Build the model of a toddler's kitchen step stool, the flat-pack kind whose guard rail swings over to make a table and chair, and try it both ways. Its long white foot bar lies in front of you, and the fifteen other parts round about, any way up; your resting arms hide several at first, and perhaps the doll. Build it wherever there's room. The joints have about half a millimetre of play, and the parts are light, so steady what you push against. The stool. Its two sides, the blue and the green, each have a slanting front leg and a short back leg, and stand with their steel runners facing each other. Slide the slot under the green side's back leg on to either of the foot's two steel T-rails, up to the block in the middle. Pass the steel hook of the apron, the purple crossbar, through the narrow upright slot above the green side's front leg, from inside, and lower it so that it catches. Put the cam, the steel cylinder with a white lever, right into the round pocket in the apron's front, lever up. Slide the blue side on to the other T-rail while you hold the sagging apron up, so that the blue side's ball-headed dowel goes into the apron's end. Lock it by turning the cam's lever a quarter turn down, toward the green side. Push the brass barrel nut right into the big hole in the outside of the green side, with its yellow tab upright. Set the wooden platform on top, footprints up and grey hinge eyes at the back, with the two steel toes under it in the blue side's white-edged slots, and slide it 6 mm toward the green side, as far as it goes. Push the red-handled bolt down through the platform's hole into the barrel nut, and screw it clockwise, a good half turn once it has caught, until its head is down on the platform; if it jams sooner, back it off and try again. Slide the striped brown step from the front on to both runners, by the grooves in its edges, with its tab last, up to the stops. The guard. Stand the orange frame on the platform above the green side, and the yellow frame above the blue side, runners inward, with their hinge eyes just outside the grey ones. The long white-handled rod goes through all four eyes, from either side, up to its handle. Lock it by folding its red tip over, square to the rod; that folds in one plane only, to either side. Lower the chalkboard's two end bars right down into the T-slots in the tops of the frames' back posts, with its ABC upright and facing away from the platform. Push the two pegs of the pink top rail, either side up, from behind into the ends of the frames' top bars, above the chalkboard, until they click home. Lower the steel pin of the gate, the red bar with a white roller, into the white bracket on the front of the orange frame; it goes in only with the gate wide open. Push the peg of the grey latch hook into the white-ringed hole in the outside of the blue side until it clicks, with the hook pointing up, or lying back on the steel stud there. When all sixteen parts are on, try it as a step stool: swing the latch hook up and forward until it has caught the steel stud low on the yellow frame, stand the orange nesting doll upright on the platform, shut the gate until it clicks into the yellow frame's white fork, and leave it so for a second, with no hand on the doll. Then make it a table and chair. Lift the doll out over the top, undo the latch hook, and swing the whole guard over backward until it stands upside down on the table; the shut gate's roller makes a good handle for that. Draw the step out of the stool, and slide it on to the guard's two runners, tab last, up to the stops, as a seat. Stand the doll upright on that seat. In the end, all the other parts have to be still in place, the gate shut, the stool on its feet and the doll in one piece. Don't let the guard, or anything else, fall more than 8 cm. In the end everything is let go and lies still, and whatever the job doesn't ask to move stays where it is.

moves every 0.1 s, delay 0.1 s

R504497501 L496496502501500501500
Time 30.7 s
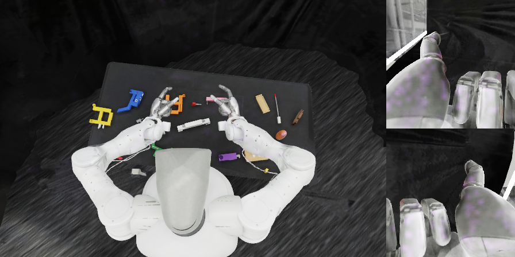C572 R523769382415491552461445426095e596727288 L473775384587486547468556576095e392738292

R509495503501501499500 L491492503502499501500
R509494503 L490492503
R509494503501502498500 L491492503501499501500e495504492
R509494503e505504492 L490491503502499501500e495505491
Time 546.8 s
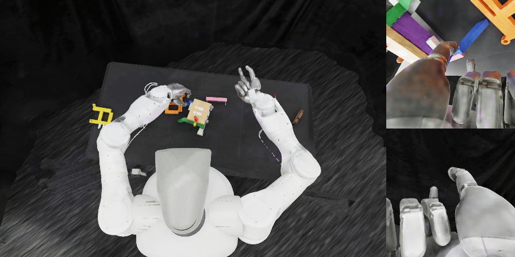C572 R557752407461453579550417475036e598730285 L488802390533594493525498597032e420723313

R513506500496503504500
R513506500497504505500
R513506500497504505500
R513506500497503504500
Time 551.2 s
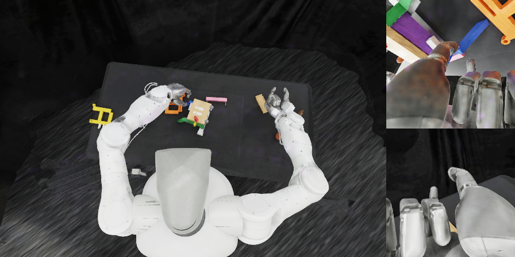C572 R608779394525483595583453470036e604733270 L488802390533594493525498597032e420723313

R511507494498503505500
R511507494498503505500
R509505495499502504500
R508505495499502504500
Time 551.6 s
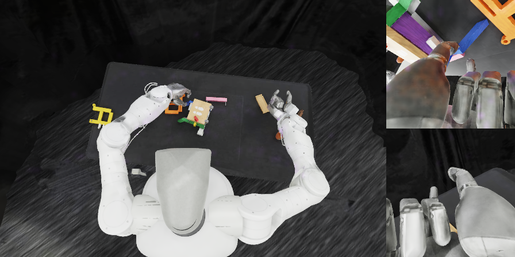C572 R613782391530487594585459467036e605733269 L488802390533594493525498597032e420723313

R510506494499503505500
R511506493498503505500
R511506492498503505500
R510505493499502504500
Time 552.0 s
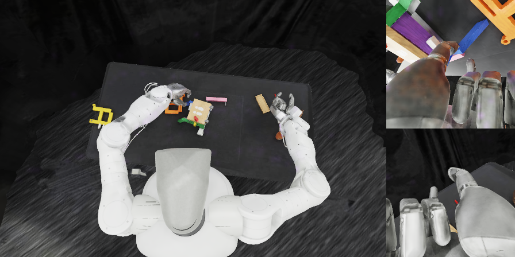C572 R616784388535491593586464465036e606733267 L488802390533594493525498597032e420723313

R509505494499502504500
R508505495499502504500
R505503497
R504502497499501502500
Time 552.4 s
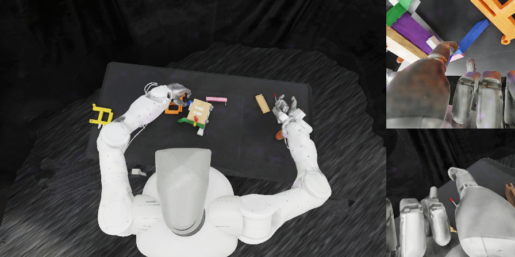C572 R620786386537494593587468463036e606733266 L488802390533594493525498597032e420723313

R505502495499502503500
R506503495500502503500
R506503496500502503500
R505503497499501503500
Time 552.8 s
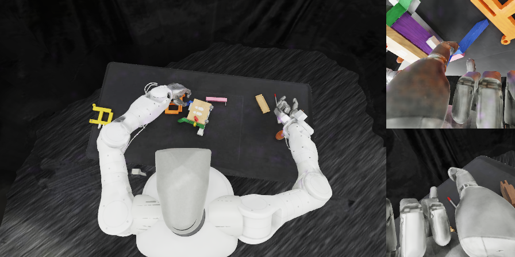C572 R622787384540496592587471461036e607733265 L488802390533594493525498597032e420723313

R504502497499501502500
R504502497
R504502497500501502500
R504501497
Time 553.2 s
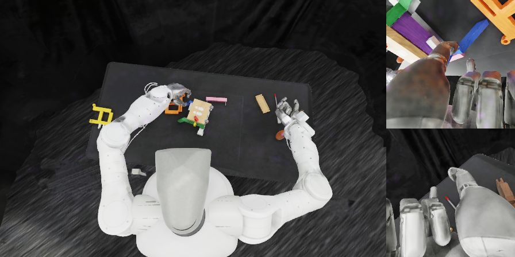C572 R623788383541498591588473460036e607733265 L488802390533594493525498597032e420723313

R503501498500501502500
R503502498e499505496
R503502498500501501500e499505496
R502502497
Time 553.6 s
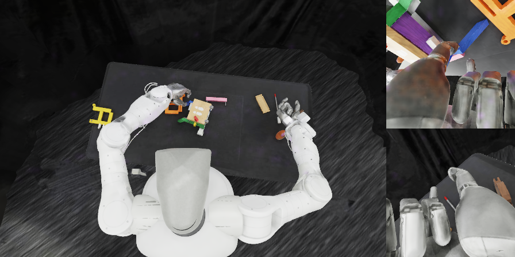C572 R625788382542499591588474459036e607734264 L488802390533594493525498597032e420723313

R502501498499501502500
R503501498
R503502498
R503502498500501501500
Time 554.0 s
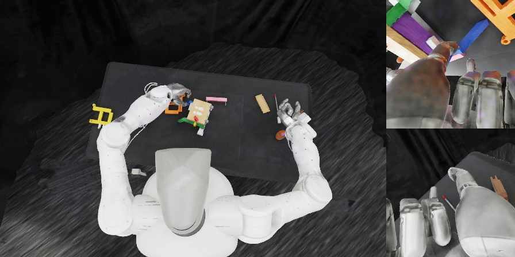C572 R626789381543501590588476459036e607734263 L488802390533594493525498597032e420723313

R503502498500501502500
R503501498
R501501498
R501500499
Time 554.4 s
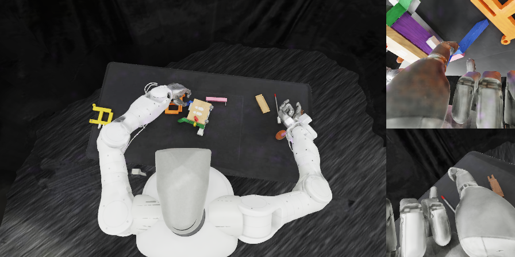C572 R627790380544502590588477458036e607734263 L488802390533594493525498597032e420723313

hold
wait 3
R504502497500502503500
R508504493499503505500
R510505491499503505500
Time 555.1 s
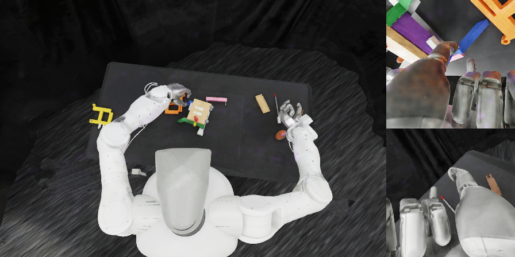C572 R628790379545503589588479456036e607734262 L488802390533594493525498597032e420723313

R510505491499503505500
R510505491499503505500
R510504491499502504500
R508504493499502503500
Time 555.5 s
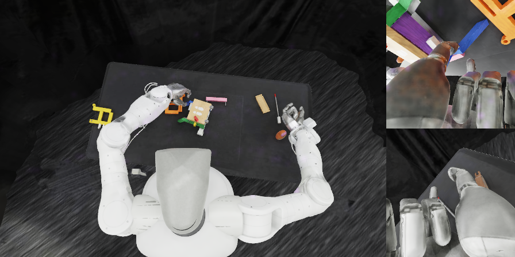C572 R632792375549508587587485453036e608734261 L488802390533594493525498597032e420723313

R507503494500502504500
R506503494500502504500
R506503494500502503500e499506494
R506503494499501503500e499507494
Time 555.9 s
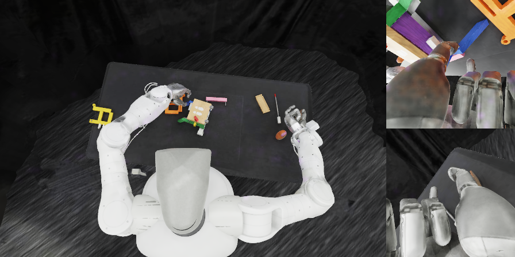C572 R635793373551510586586490450036e608734259 L488802390533594493525498597032e420723313

R505504494499501503500
R505503495500502502500
R504502496
R504501496500501502500
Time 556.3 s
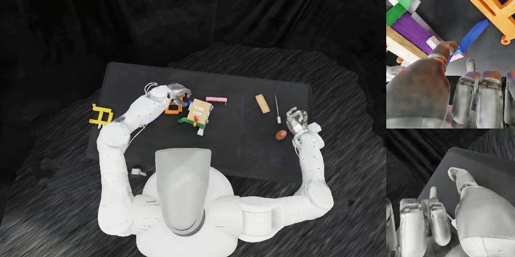C572 R637794370552513585586493449036e608735258 L488802390533594493525498597032e420723313

R504501497
R503502497499501502500
R502502497e498507495
R503502497e497509495
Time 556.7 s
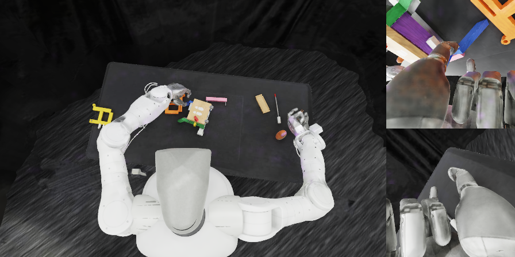C572 R638794369553514584585495448036e608735257 L488802390533594493525498597032e420723313

R502503497500501501500
R502502498
R502501498500501502500
R502501497
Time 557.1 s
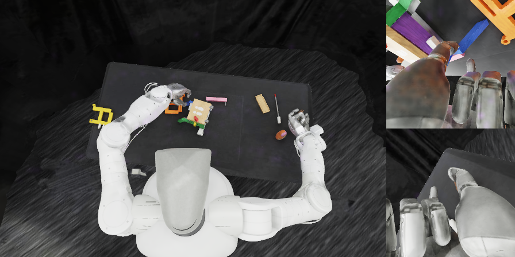C572 R639795368553515583584496447036e607737256 L488802390533594493525498597032e420723313

R503501497
R503501498500501501500
R502501498e497507496
R502502497500501502500e497508496
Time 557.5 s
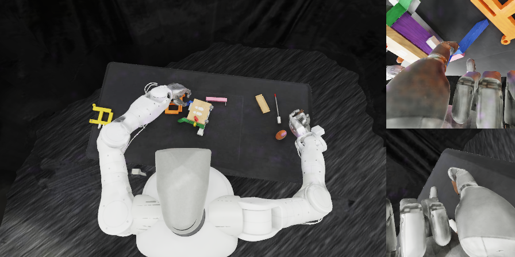C572 R641795367554516583584498446036e607737255 L488802390533594493525498597032e420723313

R501503497
R501501499
hold
hold
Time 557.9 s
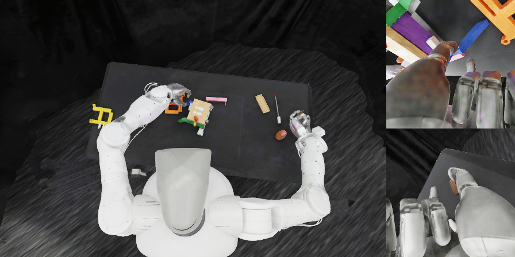C572 R641796366554517582584499445036e606739255 L488802390533594493525498597032e420723313

hold
R499505501
R499510501
R499513501
R499514501
R499514500
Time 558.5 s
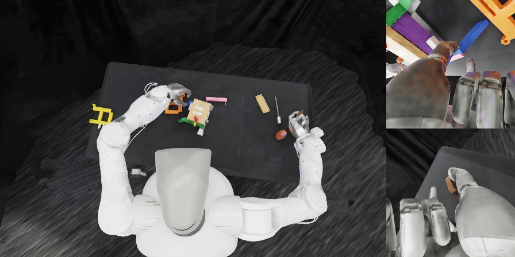C572 R641800367554517582583499445036e605741256 L488802390533594493525498597032e420723313

R499510500
R500510500
R500511500
R499509501e492510504
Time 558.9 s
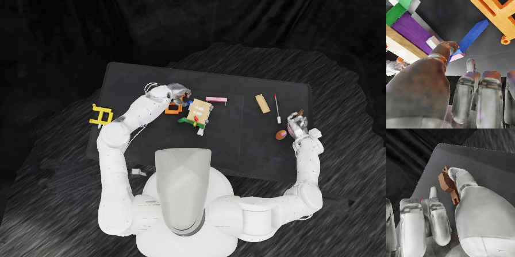C572 R641805367554517582583499445036e602744259 L488802390533594493525498597032e420723313

R499505501500500501489e493509503
R500505500500500501489
R500503501500500500489
R499502502500500500494
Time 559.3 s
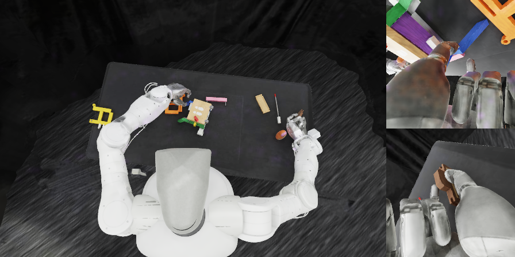C572 R641807367554517582584500445023e600747261 L488802390533594493525498597032e420723313

R500502501499500500495
R500502501
R500501500500500500485
R499500500500500500486
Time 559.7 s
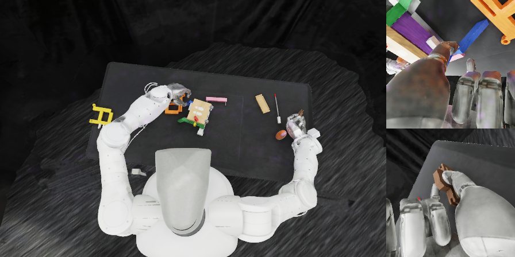C572 R641807368554517582584500445012e599747262 L488802390533594493525498597032e420723313

R500500500500500500494
R501500500500500500494
R500500500500500500494
R499496500
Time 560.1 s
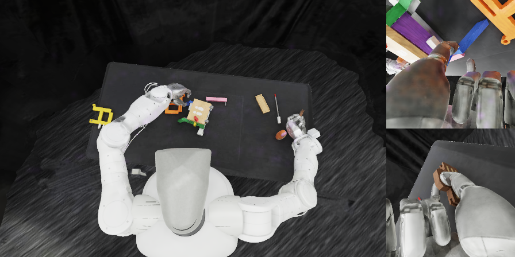C572 R641807368554517582584500445009e600747261 L488802390533594493525498597032e420723313

R500492500
R501488500
R501487500
R501486500e503500490
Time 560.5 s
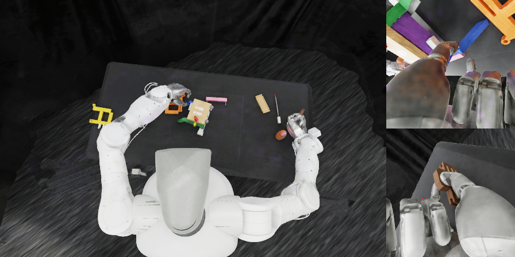C572 R640804368554517582584500445009e601746259 L488802390533594493525498597032e420723313

R501491499e500503493
R500494499
R500493500
R501495500
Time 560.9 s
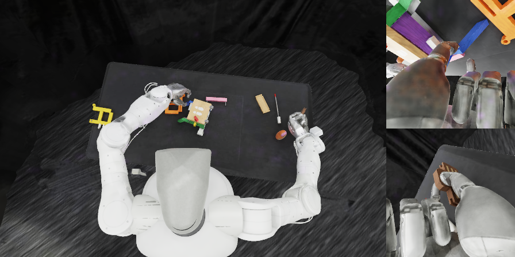C572 R641799368554517582584500445009e602746256 L488802390533594493525498597032e420723313

hold
hold
hold
R496496499500499499494 L499494499501501500500
R492491498501498499494 L497489499
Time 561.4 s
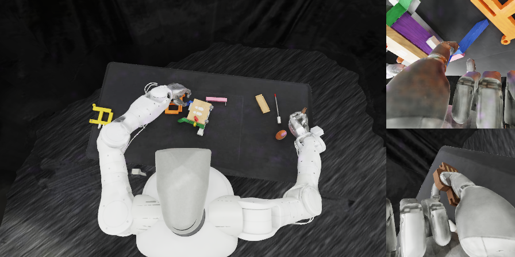C572 R640798368554517582584500445009e602745255 L488801390533594493526498597032e420723313

R492491498501498499494 L495489500501501501500
R492492498501497499494 L495489499501501502500
R491491498501497499494 L495488498502501501500
R490490498501497499494 L495487498502501501500
